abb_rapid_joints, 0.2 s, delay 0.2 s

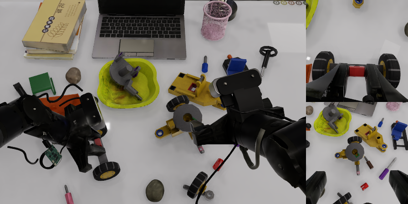R joints 22 67 -57 -6 37 12, 308 -170 224, 64 21 -74, 31 -95 0, 89. L joints -20 106 -66 -35 45 74, 335 90 72, 17 -48 -86, -94 -33 0, 22. Camera 6 -37 726, 56 -1 -83, -1 -100 0
T_ROB_R: MoveAbsJ [22.0,67.1,-57.3,-5.6,36.8,11.8], vmax, fine, tool0;
T_ROB_R: g_MoveTo 89.3;
T_ROB_L: MoveAbsJ [-19.6,106.4,-65.9,-35.5,44.6,73.6], vmax, fine, tool0;
T_ROB_L: g_MoveTo 22.0;

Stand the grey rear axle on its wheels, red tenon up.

T_ROB_L: MoveAbsJ [-19.5,106.2,-66.0,-35.4,44.7,73.5], vmax, fine, tool0;
T_ROB_L: g_MoveTo 37.2;
